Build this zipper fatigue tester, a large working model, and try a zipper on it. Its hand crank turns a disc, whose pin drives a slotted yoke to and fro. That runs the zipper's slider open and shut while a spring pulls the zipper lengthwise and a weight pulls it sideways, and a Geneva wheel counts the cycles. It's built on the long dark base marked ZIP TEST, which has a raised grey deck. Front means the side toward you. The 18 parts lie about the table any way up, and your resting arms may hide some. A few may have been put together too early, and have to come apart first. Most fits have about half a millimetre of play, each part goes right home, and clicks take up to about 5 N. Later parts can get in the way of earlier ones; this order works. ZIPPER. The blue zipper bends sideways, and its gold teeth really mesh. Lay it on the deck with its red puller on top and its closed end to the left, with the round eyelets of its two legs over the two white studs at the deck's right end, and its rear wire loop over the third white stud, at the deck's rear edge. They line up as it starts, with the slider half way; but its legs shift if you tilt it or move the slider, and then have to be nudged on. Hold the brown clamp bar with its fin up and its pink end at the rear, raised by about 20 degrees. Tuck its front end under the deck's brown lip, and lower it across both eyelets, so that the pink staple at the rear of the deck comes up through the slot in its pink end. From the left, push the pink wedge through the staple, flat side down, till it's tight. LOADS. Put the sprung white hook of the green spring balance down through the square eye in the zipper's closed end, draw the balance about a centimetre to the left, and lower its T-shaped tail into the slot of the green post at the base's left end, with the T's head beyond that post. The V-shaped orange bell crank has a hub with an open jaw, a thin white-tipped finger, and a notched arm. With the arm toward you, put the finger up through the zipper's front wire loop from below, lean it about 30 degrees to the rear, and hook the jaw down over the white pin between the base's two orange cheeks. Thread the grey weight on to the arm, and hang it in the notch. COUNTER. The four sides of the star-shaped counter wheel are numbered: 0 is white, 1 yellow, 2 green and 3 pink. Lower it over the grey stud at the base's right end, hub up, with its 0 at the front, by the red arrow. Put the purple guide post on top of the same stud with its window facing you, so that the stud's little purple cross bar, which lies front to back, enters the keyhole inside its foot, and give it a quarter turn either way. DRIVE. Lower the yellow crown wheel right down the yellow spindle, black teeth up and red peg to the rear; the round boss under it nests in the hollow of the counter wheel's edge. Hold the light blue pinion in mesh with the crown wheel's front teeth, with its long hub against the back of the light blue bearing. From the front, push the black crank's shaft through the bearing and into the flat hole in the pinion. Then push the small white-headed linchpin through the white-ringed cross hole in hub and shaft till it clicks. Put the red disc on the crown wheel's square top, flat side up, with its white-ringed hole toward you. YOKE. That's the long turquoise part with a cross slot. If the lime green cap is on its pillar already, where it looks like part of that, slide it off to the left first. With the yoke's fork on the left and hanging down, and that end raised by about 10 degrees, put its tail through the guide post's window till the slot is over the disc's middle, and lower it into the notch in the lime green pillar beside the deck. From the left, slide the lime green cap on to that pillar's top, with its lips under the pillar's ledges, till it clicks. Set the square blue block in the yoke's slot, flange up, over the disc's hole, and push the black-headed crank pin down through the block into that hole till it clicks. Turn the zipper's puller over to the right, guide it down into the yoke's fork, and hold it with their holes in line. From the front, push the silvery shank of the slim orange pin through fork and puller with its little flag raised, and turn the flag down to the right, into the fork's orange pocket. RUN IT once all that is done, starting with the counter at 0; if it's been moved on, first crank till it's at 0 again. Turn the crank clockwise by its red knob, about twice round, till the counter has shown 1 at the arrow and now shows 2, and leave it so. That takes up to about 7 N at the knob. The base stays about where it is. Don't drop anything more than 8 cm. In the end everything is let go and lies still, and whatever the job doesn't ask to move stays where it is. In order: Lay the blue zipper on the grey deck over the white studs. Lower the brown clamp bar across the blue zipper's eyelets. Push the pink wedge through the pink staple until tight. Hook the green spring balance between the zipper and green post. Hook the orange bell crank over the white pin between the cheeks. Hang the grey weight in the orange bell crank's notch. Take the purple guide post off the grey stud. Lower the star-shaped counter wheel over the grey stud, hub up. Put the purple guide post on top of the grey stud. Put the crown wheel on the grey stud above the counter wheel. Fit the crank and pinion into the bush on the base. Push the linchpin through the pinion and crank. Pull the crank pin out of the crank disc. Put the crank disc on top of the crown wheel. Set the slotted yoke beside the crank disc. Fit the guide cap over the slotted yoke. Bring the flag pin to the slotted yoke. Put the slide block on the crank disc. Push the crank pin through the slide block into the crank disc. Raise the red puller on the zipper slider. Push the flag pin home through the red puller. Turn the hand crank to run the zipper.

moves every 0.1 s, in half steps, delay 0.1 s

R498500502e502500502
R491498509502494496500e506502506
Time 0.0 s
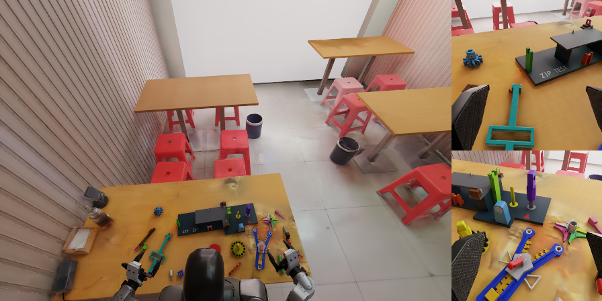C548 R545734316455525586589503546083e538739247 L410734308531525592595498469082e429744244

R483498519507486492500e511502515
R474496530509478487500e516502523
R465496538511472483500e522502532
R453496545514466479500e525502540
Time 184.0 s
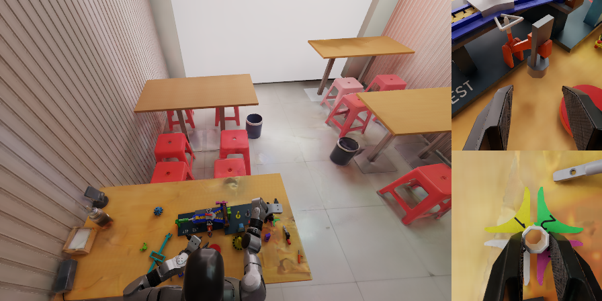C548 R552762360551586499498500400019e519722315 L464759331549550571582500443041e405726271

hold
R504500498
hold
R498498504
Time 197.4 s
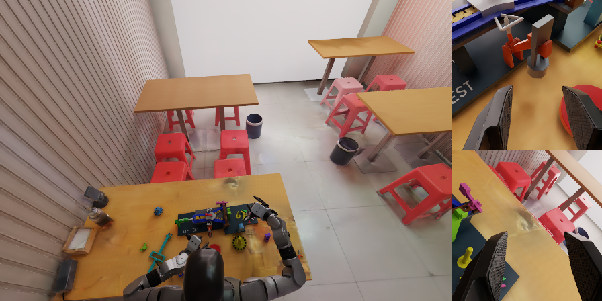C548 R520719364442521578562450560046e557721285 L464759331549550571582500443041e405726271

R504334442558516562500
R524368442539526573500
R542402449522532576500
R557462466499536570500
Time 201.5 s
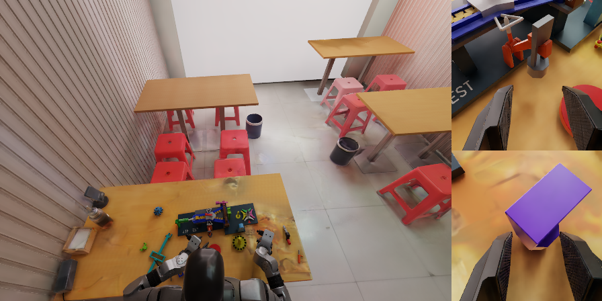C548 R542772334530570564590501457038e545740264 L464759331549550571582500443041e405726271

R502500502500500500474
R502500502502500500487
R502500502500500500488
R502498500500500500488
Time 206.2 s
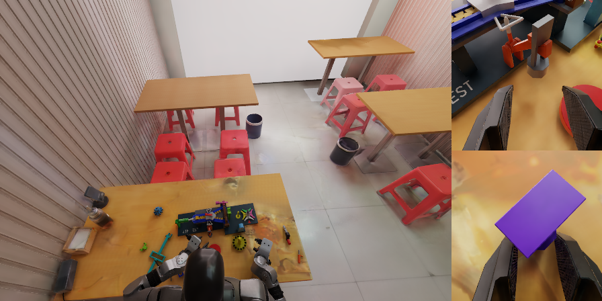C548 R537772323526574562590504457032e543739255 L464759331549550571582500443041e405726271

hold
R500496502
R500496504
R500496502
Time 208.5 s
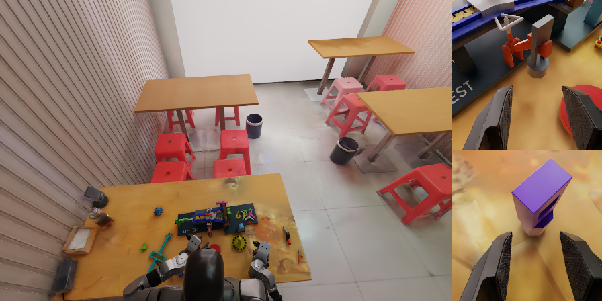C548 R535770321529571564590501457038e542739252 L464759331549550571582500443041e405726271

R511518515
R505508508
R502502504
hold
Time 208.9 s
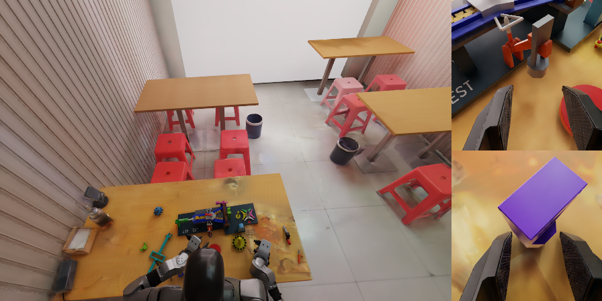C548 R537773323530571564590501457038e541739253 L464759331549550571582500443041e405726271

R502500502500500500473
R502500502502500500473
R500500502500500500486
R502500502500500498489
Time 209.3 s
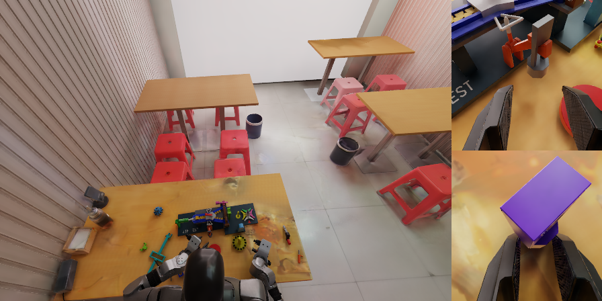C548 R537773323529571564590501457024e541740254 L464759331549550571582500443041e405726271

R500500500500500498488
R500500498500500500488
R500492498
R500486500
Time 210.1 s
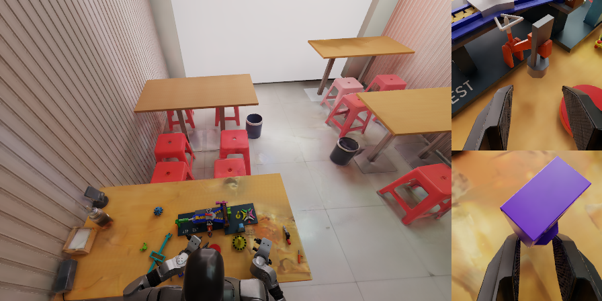C548 R538768323531570564590500457024e544738255 L464759331549550571582500443041e405726271

R496478500
R498490502
hold
hold
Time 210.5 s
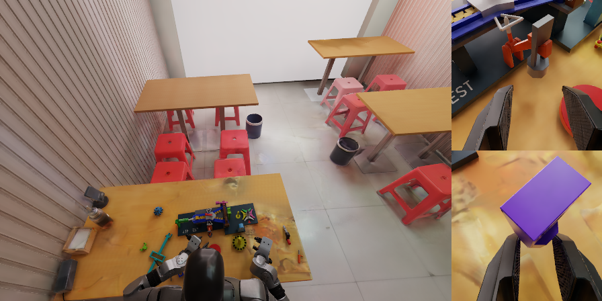C548 R537764323530571564590501457024e546737256 L464759331549550571582500443041e405726271

hold
R500508498496500504490
R500516496492500505490
R500522496487500507490
R500522496487500507490
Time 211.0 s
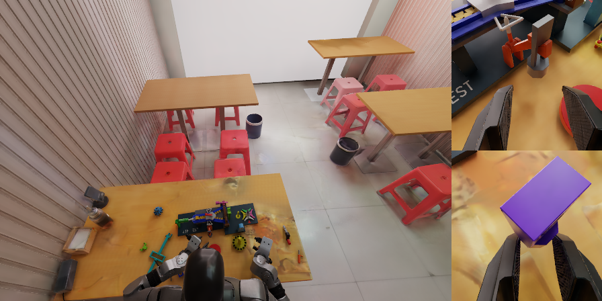C548 R537766323529573562590501457024e546737257 L464759331549550571582500443041e405726271

R502524496492500503490
R502524496
R500524500
R502522500
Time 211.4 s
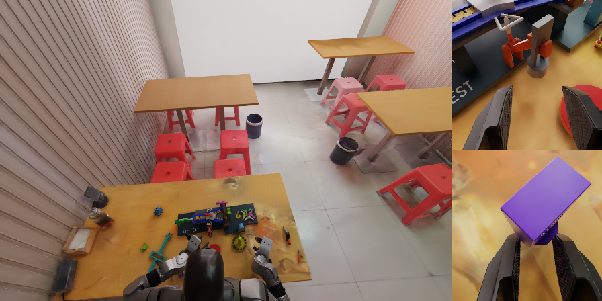C548 R537769322526577559590502457024e546738257 L464759331549550571582500443041e405726271

R502518500
R502514500
R502512500
R502510500
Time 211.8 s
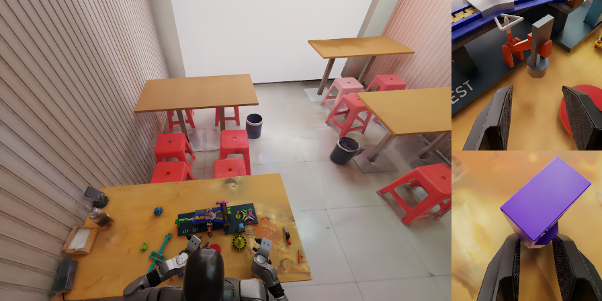C548 R537772322527577559590502457024e545738257 L464759331549550571582500443041e405726271

R502508500
R500506498
R500506496
R500506496
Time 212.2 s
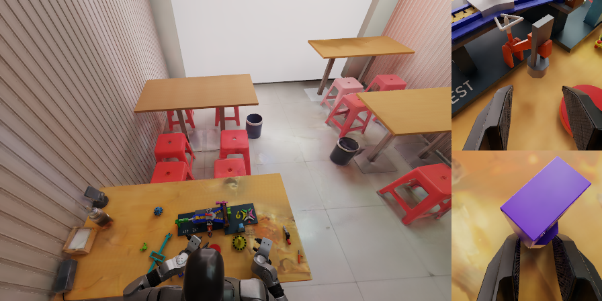C548 R537772323527576559590502457024e544738256 L464759331549550571582500443041e405726271

R500506496
R500506496
R500506496
R498506496
R498504498
R500500500
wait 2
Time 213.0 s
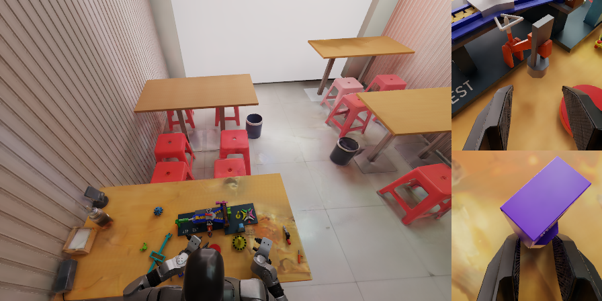C548 R537772323527576559590502457024e544739257 L464759331549550571582500443041e405726271

R500502498500500500515
R500502498500500500515
R500500500502500500511
hold
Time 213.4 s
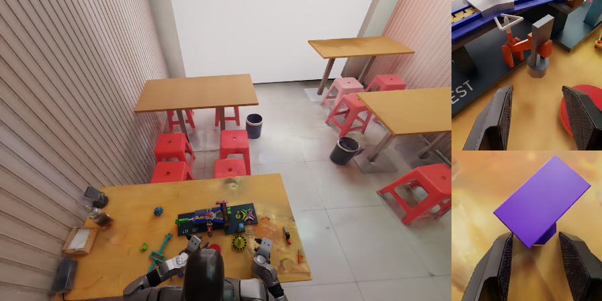C548 R537773323527577558590501457037e544738256 L464759331549550571582500443041e405726271

hold
hold
hold
R496492496
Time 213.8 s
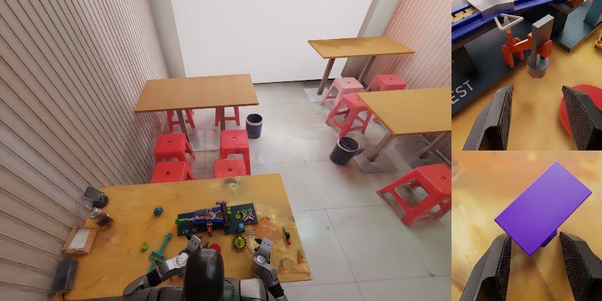C548 R537773323527576559590502457038e544738256 L464759331549550571582500443041e405726271

R495484490
R490472479
R486462473
R484460471
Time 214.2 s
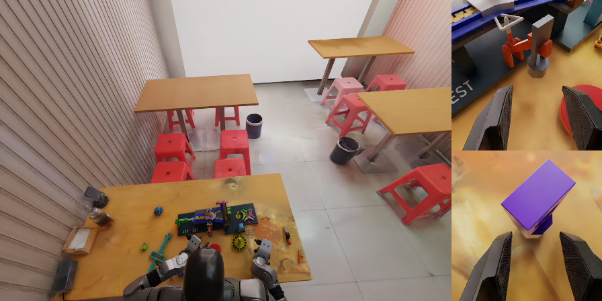C548 R536770320528576559590502456038e544738255 L464759331549550571582500443041e405726271

R484462475
R489476483
R494488494
hold
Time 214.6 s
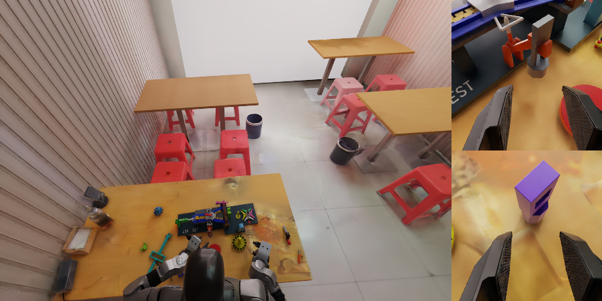C548 R534764317527575560590502457038e545736253 L464759331549550571582500443041e405726271

hold
hold
hold
R505514508506498494500
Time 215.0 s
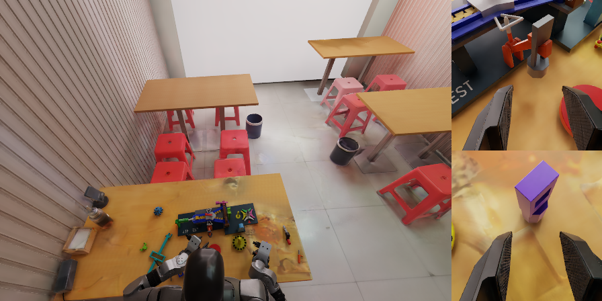C548 R534764317527575560590502457038e545736253 L464759331549550571582500443041e405726271

R511526519515498491500
R518534525511500489500
R518534529505500492500
R514530529
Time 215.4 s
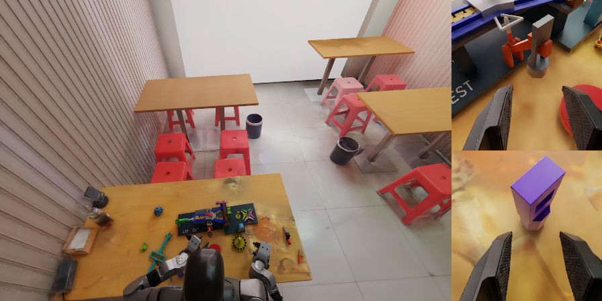C548 R535768320529571564590501457038e542738251 L464759331549550571582500443041e405726271

R512530523
R509520513
R506512506
R502504502
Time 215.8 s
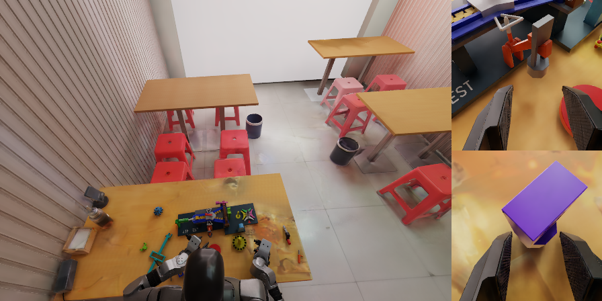C548 R537772323530571564590501457038e542739254 L464759331549550571582500443041e405726271

hold
R500500502502500500473
R500500502502500500473
R500500502500500500486
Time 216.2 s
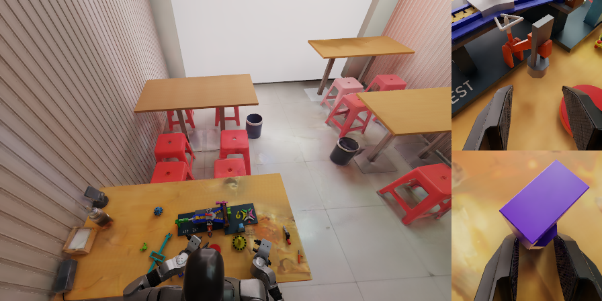C548 R537773323529571564590501457025e542739254 L464759331549550571582500443041e405726271

R500500500500500500489
R500500500500500500488
R500500500500500500488
R500494500
R500486500
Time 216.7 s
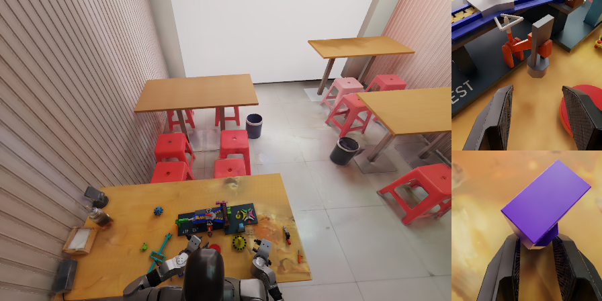C548 R537773324530571564590501457024e542739254 L464759331549550571582500443041e405726271

R498470500
R498456502e525486514
R498456502e525486516
R498462502
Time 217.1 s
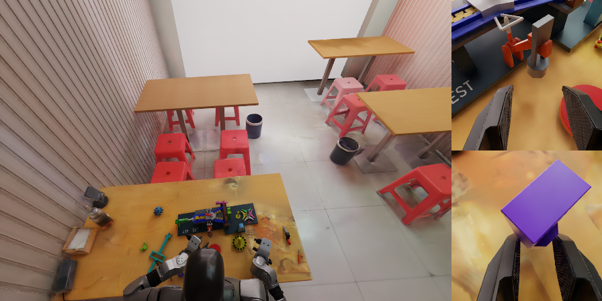C548 R538768323531570564590499457024e544738255 L464759331549550571582500443041e405726271

R498478500
R500488500
R500494500
hold
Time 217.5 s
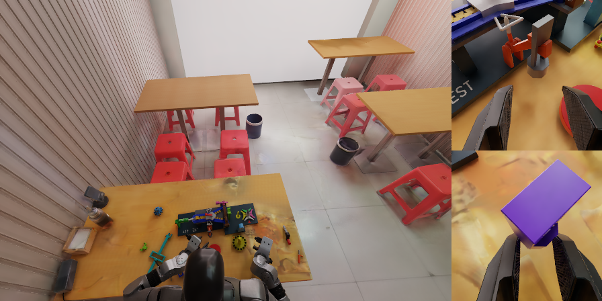C548 R537764324530571564590501457024e546737256 L464759331549550571582500443041e405726271

hold
hold
hold
hold
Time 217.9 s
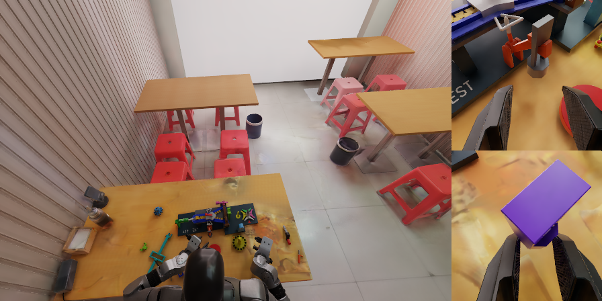C548 R537764323530571564590501457024e546737257 L464759331549550571582500443041e405726271

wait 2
R500510500496500504490
R498520500494500506490
R498526498491500507490
R498526496491500507490
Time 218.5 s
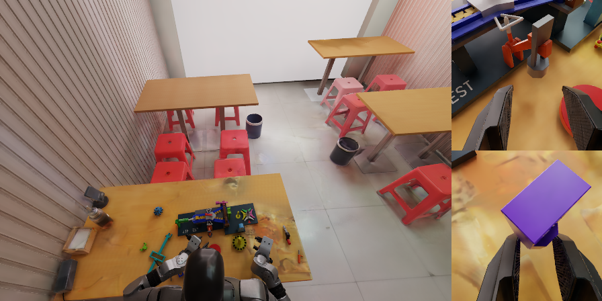C548 R538765324529572563590501457024e546737257 L464759331549550571582500443041e405726271

R496526496494498506490
R496526498
R498526498
R502526498
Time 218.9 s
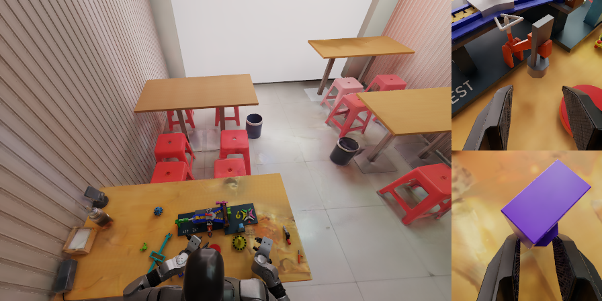C548 R537769323526575561591503458024e546737257 L464759331549550571582500443041e405726271

R502520498
R502516498498502500490
R500514498
R500514498
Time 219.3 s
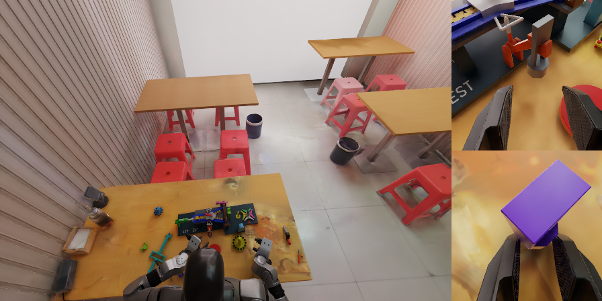C548 R537772323526575560591503458024e545738256 L464759331549550571582500443041e405726271

R500510498
R500508496
R498508494
R498508494
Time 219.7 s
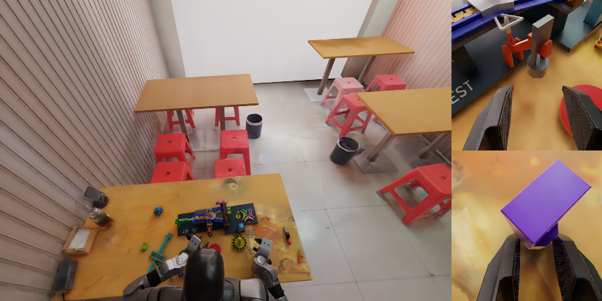C548 R537772323526575561590503458024e545738256 L464759331549550571582500443041e405726271

R498508494
R498508496
R498506496
R498506496
R498504498
R498502500
hold
R500504496
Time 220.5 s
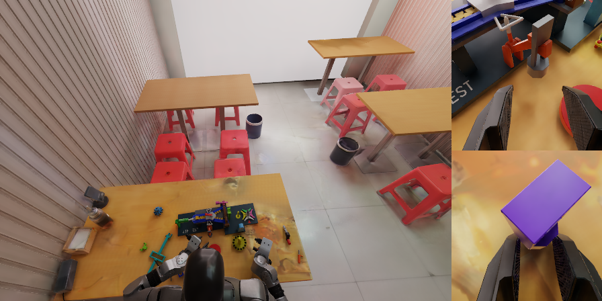C548 R537772324527575561590503457024e544738256 L464759331549550571582500443041e405726271

R500504496498500500515
R500502496500500500515
R500500500500500500511
hold
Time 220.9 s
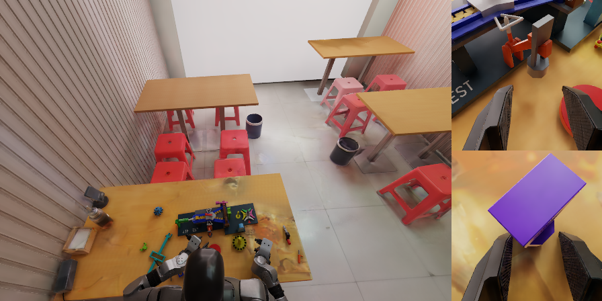C548 R537773323527576560590502457037e544738256 L464759331549550571582500443041e405726271

hold
hold
hold
R498492496
R495484490
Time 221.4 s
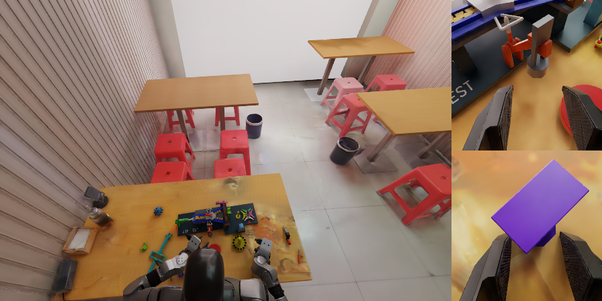C548 R537773323526575560590502458038e544738255 L464759331549550571582500443041e405726271

R490470479
R488462473
R486460471
R488462475
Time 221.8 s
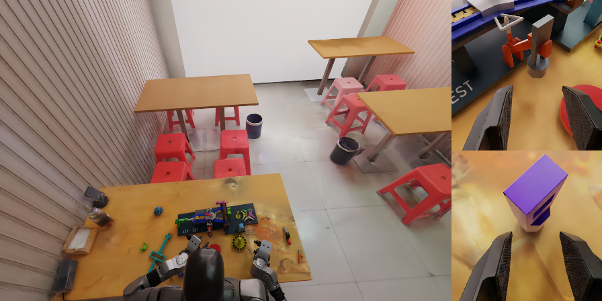C548 R535768319526576560590502457038e545737253 L464759331549550571582500443041e405726271

R491474485
R496488494
R500496498
hold
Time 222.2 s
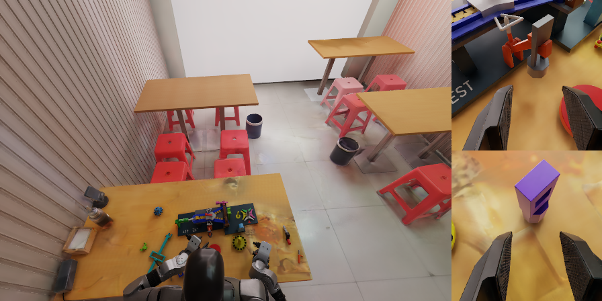C548 R534764317526575561591503458038e545736252 L464759331549550571582500443041e405726271

hold
R505512508506500494500
R509524519513500489500
R516534525511500489500
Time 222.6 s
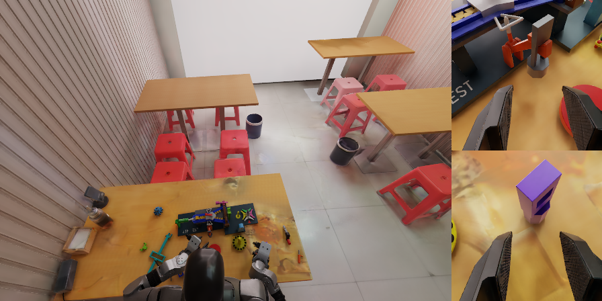C548 R534765318526573562591504458038e545736252 L464759331549550571582500443041e405726271

R518534527505500492500
R516532527
R514528525
R509520513
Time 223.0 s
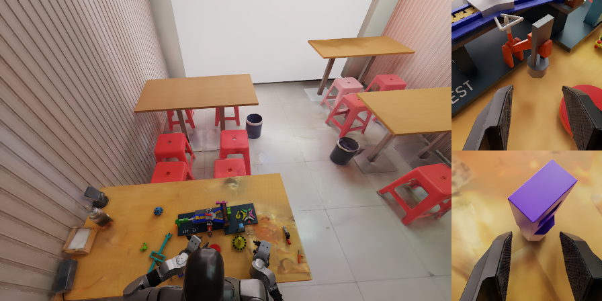C548 R536771322529571565591501458038e542738252 L464759331549550571582500443041e405726271

R506510506
hold
hold
R500500500500500500473
